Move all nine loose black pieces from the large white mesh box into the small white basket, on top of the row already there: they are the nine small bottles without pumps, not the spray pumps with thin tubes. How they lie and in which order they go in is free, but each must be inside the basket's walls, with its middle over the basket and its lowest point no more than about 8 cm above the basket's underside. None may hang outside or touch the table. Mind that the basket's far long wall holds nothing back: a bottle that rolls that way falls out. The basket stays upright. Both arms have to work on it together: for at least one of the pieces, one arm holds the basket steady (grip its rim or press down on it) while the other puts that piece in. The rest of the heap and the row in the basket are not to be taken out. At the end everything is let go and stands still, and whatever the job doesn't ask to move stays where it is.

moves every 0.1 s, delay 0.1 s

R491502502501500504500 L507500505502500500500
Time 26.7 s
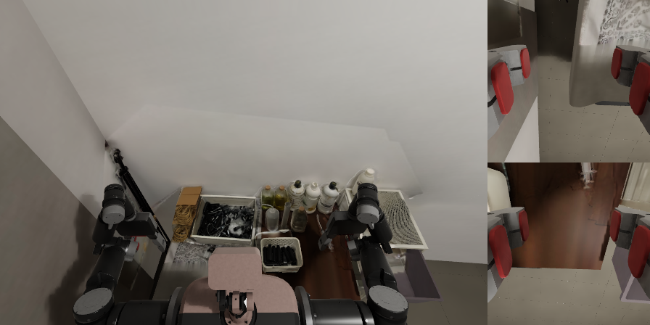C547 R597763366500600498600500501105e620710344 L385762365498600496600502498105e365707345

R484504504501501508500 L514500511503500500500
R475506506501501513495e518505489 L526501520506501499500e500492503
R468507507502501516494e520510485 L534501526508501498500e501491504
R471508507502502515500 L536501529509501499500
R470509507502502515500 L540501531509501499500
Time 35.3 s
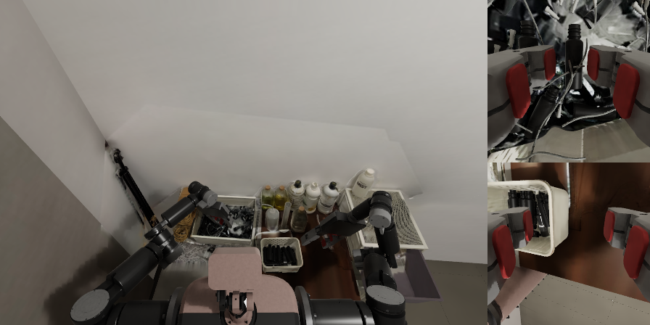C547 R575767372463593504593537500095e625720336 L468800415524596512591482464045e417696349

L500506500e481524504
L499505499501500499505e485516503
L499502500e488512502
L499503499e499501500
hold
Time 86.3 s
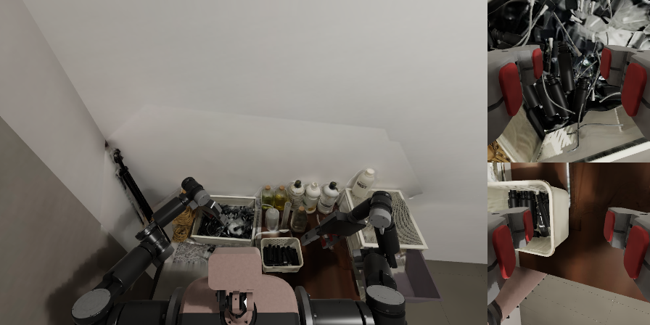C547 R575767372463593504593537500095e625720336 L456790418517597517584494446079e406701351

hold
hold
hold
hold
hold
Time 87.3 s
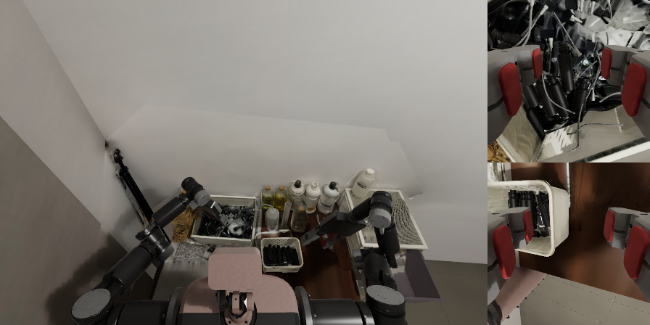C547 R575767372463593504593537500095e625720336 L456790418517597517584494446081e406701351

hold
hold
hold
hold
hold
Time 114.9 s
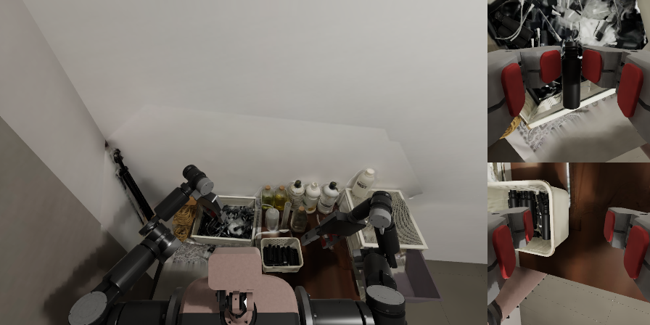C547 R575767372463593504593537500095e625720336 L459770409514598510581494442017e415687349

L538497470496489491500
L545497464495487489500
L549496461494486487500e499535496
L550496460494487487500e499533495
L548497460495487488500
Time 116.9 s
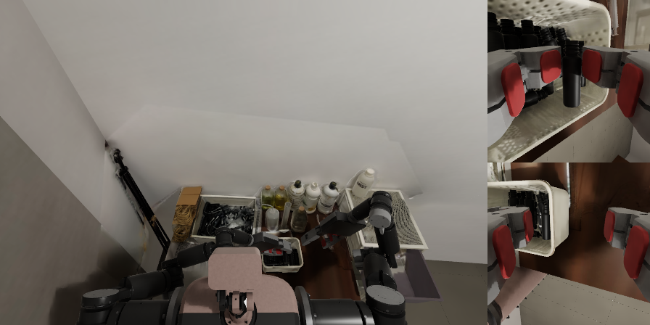C547 R575767372463593504593537500095e625720336 L544784369566574513575435490017e425731332

L500511499e505508490
L501506499
hold
hold
hold
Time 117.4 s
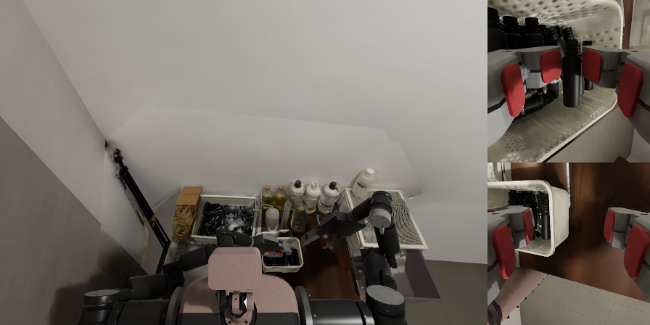C547 R575767372463593504593537500095e625720336 L544788369566574513575435490017e426734330

L499498499500500500514
L497497499500500500514
L497496499500500500513
L497494500500500500516
L496485501
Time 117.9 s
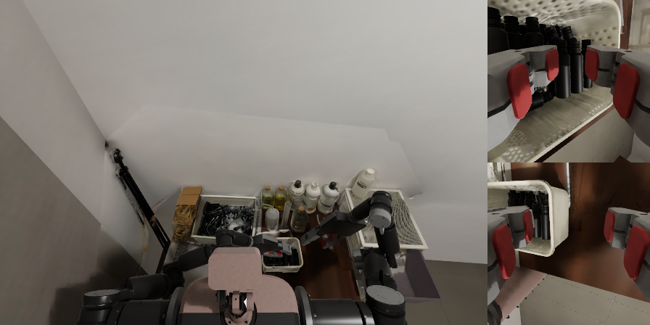C547 R575767372463593504593537500095e625720336 L543786369566574513575435490039e425734330

L494477501500499501500
L490469501
L487464500500500501500
L469471500500501505505
L454478499500503508500
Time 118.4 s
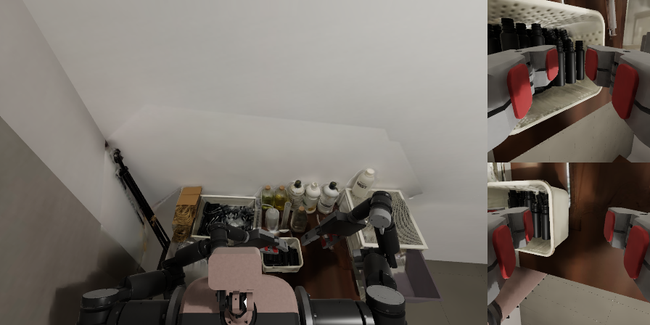C547 R575767372463593504593537500095e625720336 L535774368563577513578438491040e425729334

L444483503499503509500
L440485506499503509500e476478523
L439491517500503510513e473473525
L438496528501503512509
L442500535500502512510
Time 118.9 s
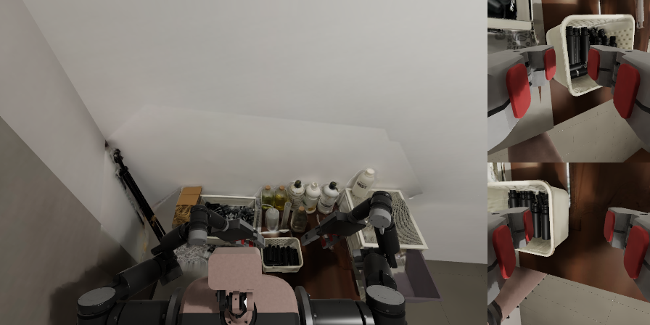C547 R575767372463593504593537500095e625720336 L509767370551586508586450486046e416720343

L445503538500502511513
L445504539500502511511
L445504539499502511512e485465511
L445504539499502511511e490463508
L445504540500501511509
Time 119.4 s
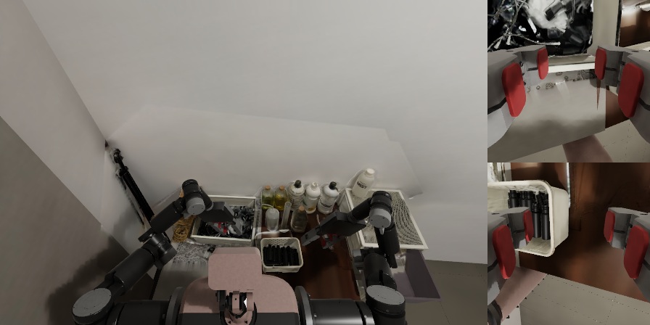C547 R575767372463593504593537500095e625720336 L475770391529596505594472480068e408702350

L449507536500501511510
L452509533500502511510
L465518521500501507500
L477526509
L486533501
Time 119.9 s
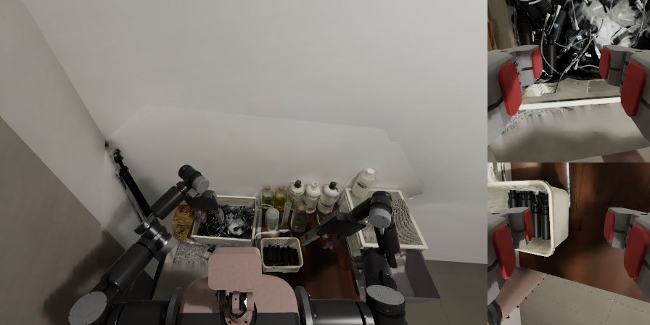C547 R575767372463593504593537500095e625720336 L452776408513599505597488478077e410688351

L490536498500500500507
L495529496
L496521497
L498511499500500500505
L499503499
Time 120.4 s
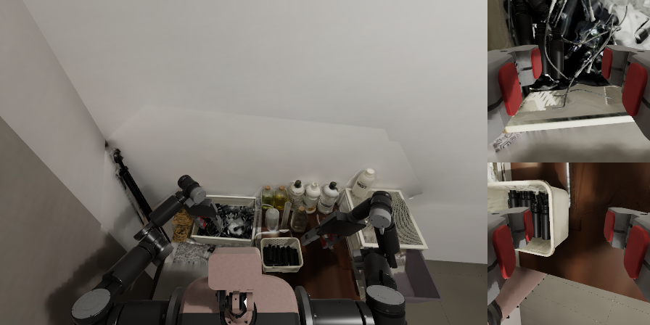C547 R575767372463593504593537500095e625720336 L449790407514599505597488477081e405701352

hold
L500500500500500500505
hold
hold
L500500500500500500505
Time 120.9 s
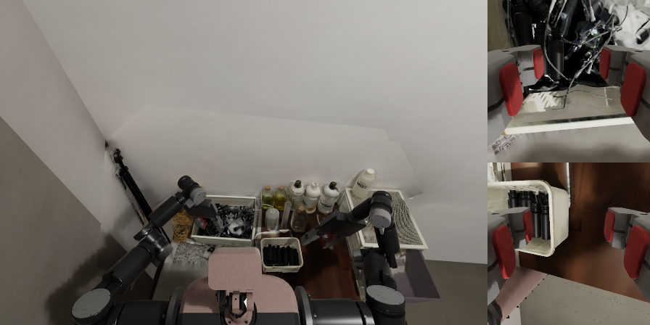C547 R575767372463593504593537500095e625720336 L449790407514599505597488477079e404702352

hold
hold
hold
hold
hold
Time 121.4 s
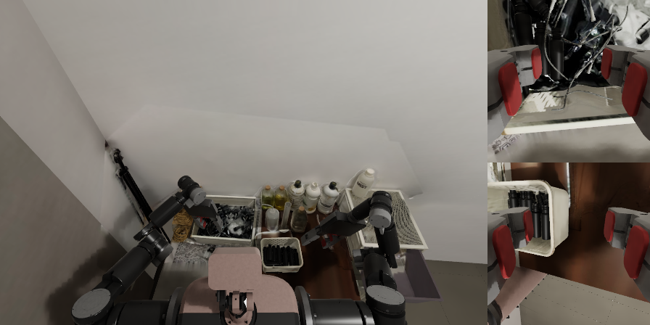C547 R575767372463593504593537500095e625720336 L449790407514599505597488477079e404702352

hold
hold
hold
hold
hold
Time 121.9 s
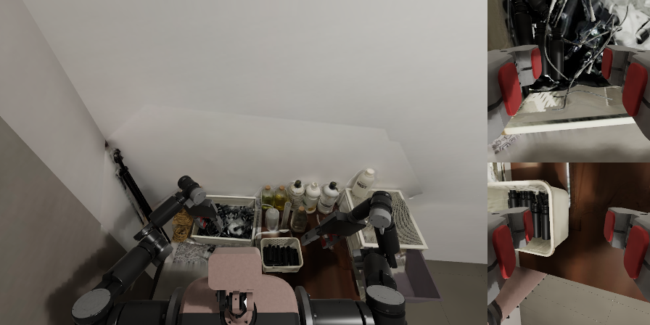C547 R575767372463593504593537500095e625720336 L449790407514599505597488477082e404702352

hold
hold
hold
hold
hold
